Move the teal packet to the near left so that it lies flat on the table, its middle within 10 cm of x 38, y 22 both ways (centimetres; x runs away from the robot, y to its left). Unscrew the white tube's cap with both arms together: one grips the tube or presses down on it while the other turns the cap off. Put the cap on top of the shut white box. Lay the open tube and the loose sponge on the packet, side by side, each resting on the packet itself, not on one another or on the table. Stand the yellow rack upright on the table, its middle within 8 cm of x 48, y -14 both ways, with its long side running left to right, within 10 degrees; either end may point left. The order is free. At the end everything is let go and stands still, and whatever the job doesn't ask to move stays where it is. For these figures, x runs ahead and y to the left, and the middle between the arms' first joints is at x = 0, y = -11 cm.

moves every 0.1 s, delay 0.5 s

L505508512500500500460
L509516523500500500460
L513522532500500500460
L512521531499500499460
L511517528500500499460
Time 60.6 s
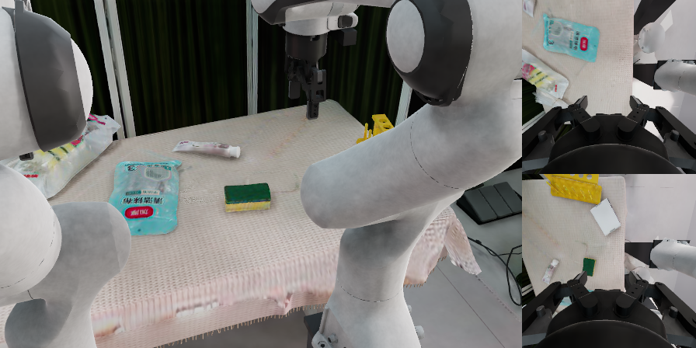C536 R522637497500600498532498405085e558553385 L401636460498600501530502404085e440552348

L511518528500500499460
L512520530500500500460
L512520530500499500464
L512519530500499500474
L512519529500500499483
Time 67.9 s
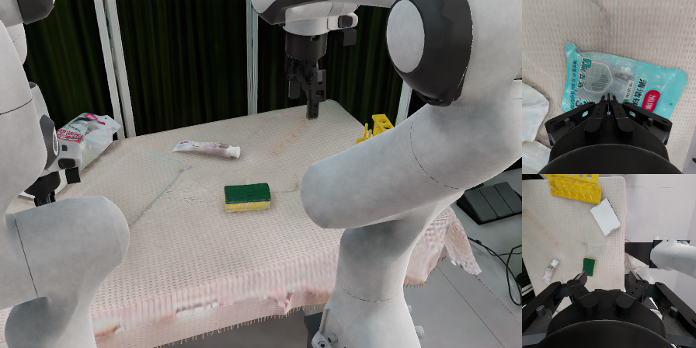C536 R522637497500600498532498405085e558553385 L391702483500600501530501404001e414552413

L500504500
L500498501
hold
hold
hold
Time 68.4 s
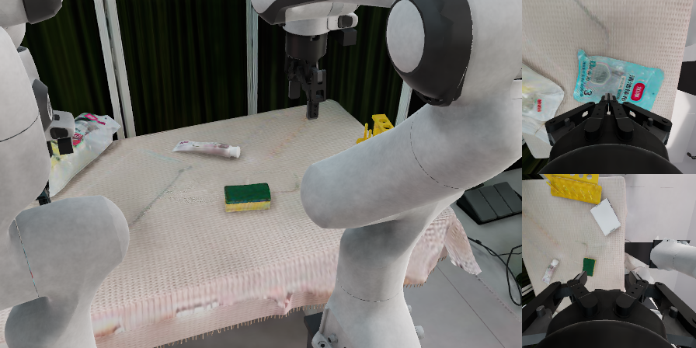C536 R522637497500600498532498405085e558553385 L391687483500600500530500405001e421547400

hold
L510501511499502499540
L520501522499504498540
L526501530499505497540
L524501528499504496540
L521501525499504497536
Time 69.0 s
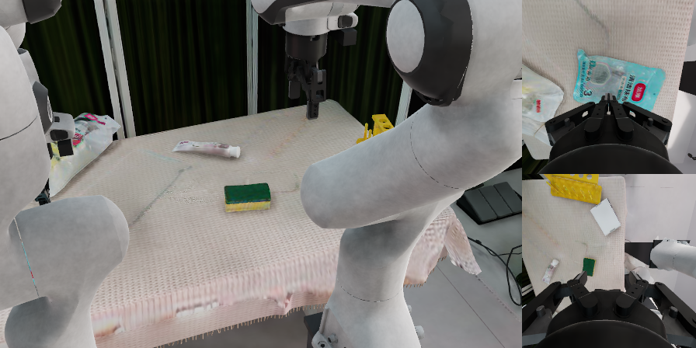C536 R522637497500600498532498405085e558553385 L391687483500600500530500404001e420547402

L523500527499504497528
L524501527500504497519
L523501527499504497510
L522501526499505497500
L523501527499505497500
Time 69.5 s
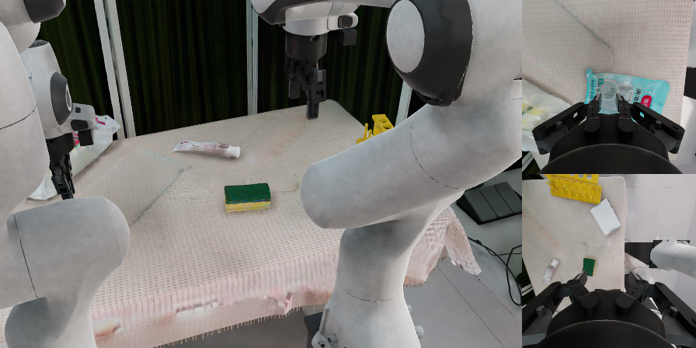C536 R522637497500600498532498405085e558553385 L401688493504600499522498403035e420549408

L523501527500504497500
L522501526500504497500
L523501527500505497500
L523500527499505497500
L523501527499504497500
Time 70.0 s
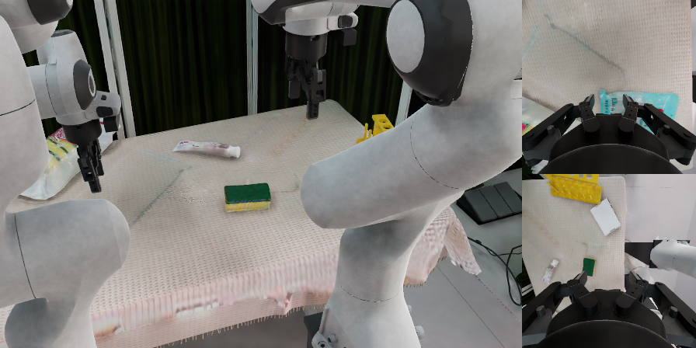C536 R522637497500600498532498405085e558553385 L414688507509600497514496401058e419553417

L522501527500504497500
L523501527500505497500
L523501526500505497500
L523501528499504497500
L522501528500504497500
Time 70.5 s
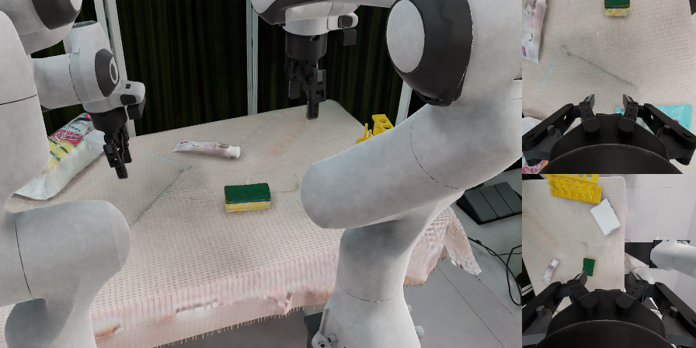C536 R522637497500600498532498405085e558553385 L426689520515599496505495400058e418558426

L522502527500505497500
L522501527500505498500
L523501527500505498500
L523501528500504498500
L522502527500504497500
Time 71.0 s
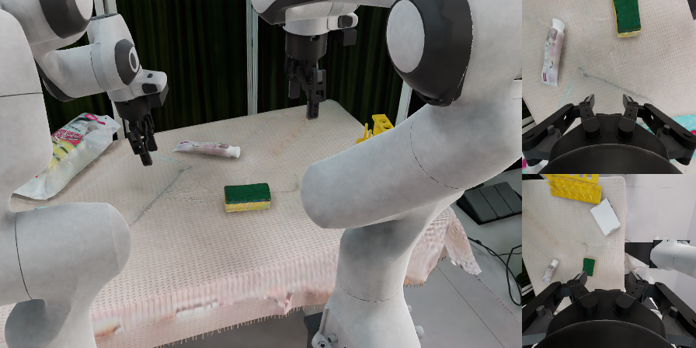C536 R522637497500600498532498405085e558553385 L439689534520598495497496400058e418566436

L521501527500505497500
L522501527500505498500
L523501527500504498500
L524501527500504498500
L522501528500505497500
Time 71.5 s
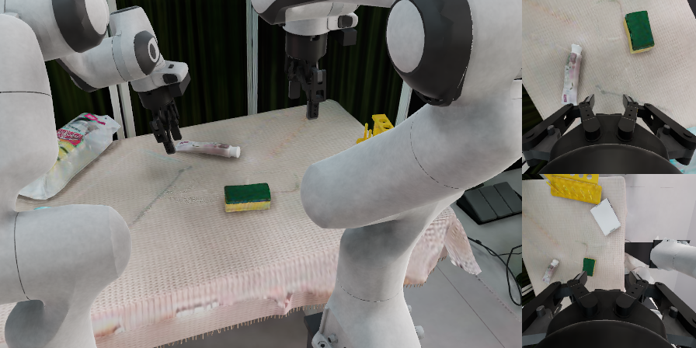C536 R522637497500600498532498405085e558553385 L451690547525597494488497401058e420576445

L512501517500503499500
L510502515500502499500
L511502513500502500500
L515501517500503499500
L510502511
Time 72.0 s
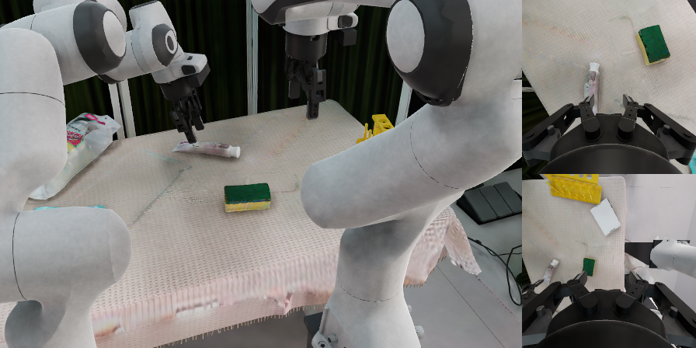C536 R522637497500600498532498405085e558553385 L463690561531595492480499402058e424589454

L504505505
L502508501
L505511501
L505509502
L503507502501501501500
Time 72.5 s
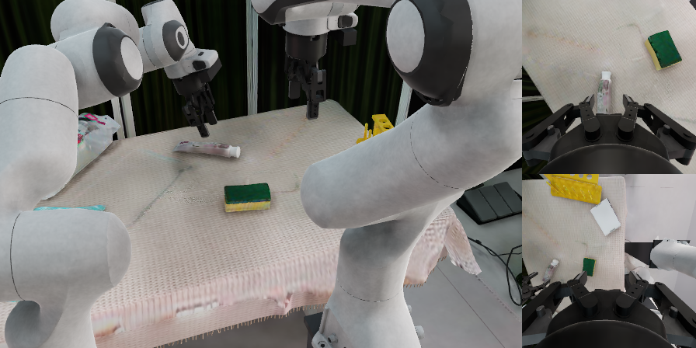C536 R522637497500600498532498405085e558553385 L470691568533594491476499403058e428601459

L502506502
L503507501
L504507501
L502503501
hold
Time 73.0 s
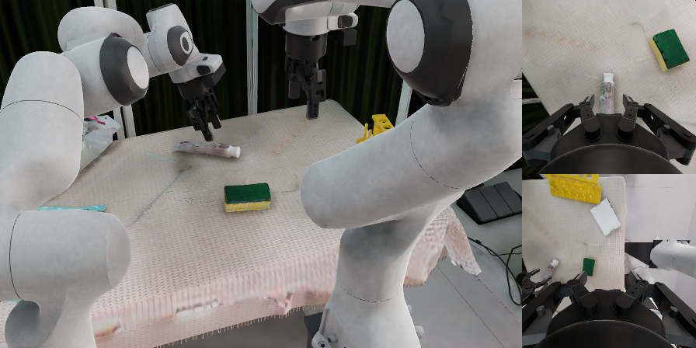C536 R522637497500600498532498405085e558553385 L472695569533594491475499403058e429606460

hold
hold
hold
hold
hold
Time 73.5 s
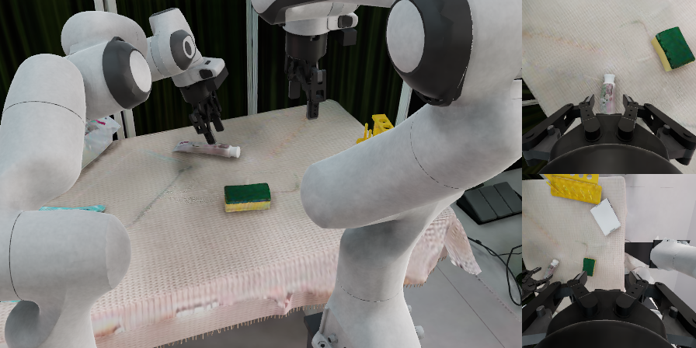C536 R522637497500600498532498405085e558553385 L474697569534594491474500403058e430607461

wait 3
L507514499
L513527498
L512525499
L505514501
L500504501
L501506499500501499460
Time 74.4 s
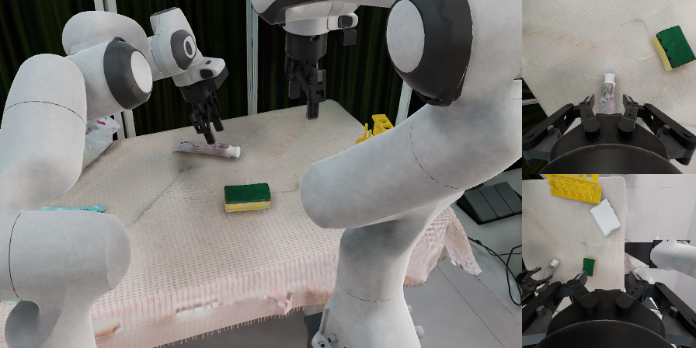C536 R522637497500600498532498405085e558553385 L474698569533594491474500403058e431608461

L504509499500501499460
L502503501500500499460
L501499501500500500460
L501499500500500500464
L501500500500500500464
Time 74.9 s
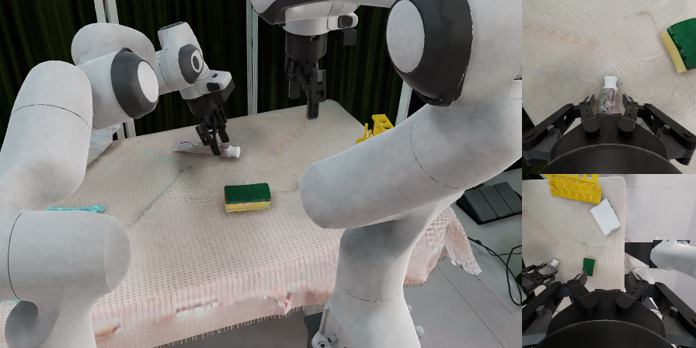C536 R522637497500600498532498405085e558553385 L477706568532594491474500403056e433612462

L500492500500500500464
L499484500
L499463499
L500450499
L501465498
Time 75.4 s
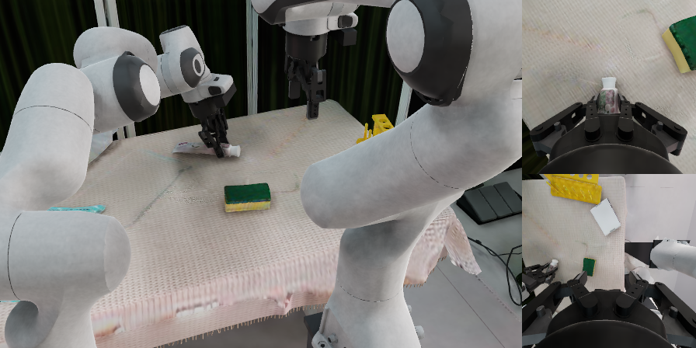C536 R522637497500600498532498405085e558553385 L478708568533594491474500404036e433613462

L501491498
L501510498
L500504501
L500495501
L501496499
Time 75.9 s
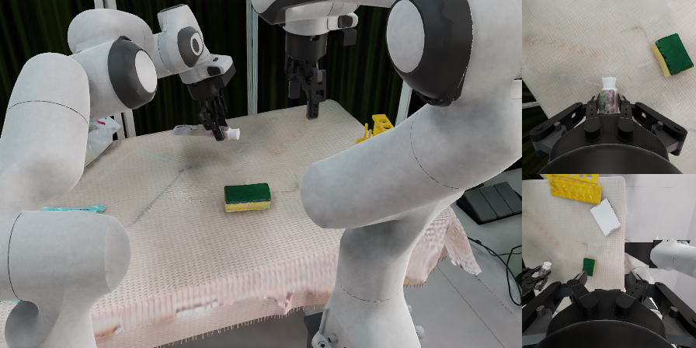C536 R522637497500600498532498405085e558553385 L478693569532594491474500404036e433607460

L501501499
hold
hold
hold
hold
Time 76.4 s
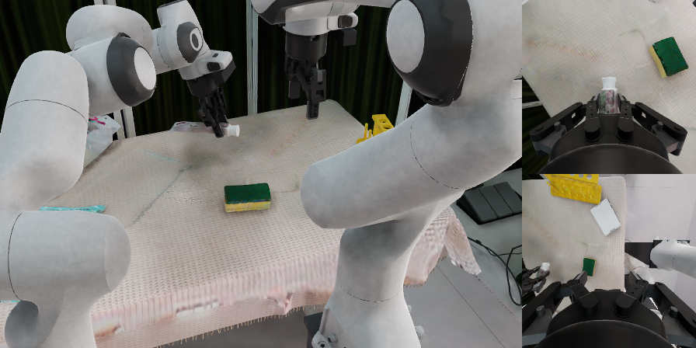C536 R522637497500600498532498405085e558553385 L478693569532594491474499404036e432605460

hold
R492505512500500507465 L496493489500497493490
R483510523500500513465 L493485479500493486490
R479514531499500517468 L486479471500492483490
R479513530499500516478 L487480470499493483490
R479510529500500517488 L495482473499493483490
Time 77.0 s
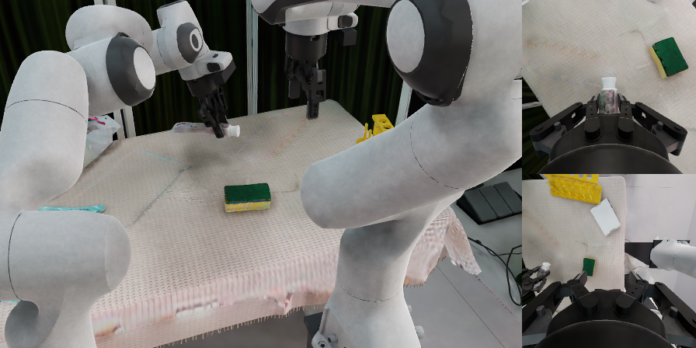C536 R522637497500600498532498405085e558552386 L478693568533594491474500404036e431604459

R479511528500500517500 L494483473499493483490
R479512529499500517500 L490481472498494484490
R478512530499500516500 L490479472498494483490
R479511530500500516500 L491480474497494483490
R479511529500500517500 L492481472497494483490
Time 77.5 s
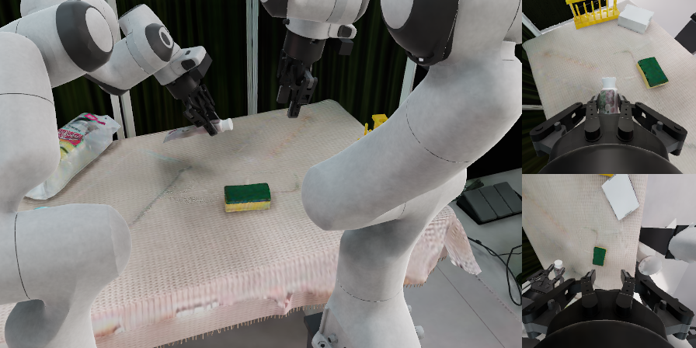C536 R514642508477597498531505405051e558548398 L474684558556583494485503401036e417588453

R479511529500500517500 L495489483498497491490
R480511530500499517500 L499496494
R479511530500499517500 L504500502
R480511530500500517500 L502501501
R488507519500500509500 L497503500
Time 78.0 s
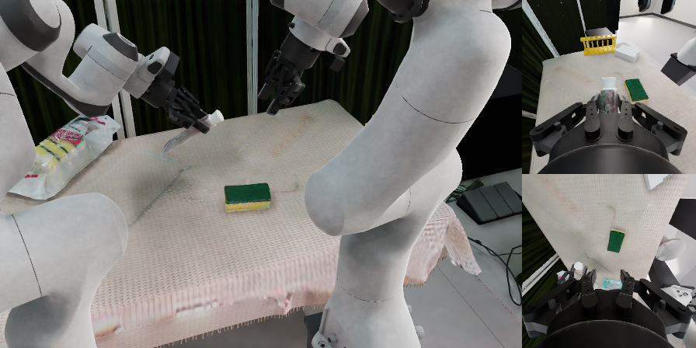C536 R504648522450586498528514405050e556545417 L470674545579562498498500400036e403579443

R487507514500500507500
R485506512500500507500 L502500500
R485510515500500509500
R493509511500500504500
R493503505
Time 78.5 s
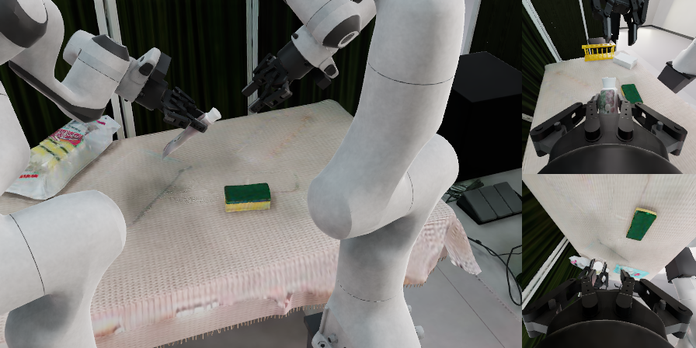C536 R495654536428569498523521405050e546546437 L469672543582558499500500400036e400577441

R492503500500500501500
R490508500
R492509501
R494505503
R494504502
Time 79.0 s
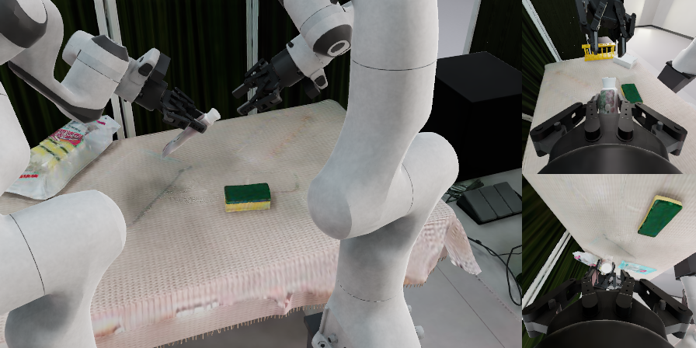C536 R489657542421561498521523405050e540549447 L469673543582558499499500400036e400577441

R493506502
R493507501
R496504502
R499501501
hold
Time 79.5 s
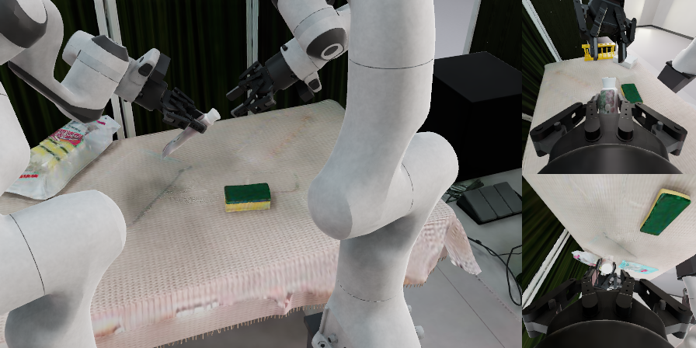C536 R485659542420560497521523405050e538549448 L469673543582558499499500400036e400577441

hold
hold
R489505501
R480508501
R481509501
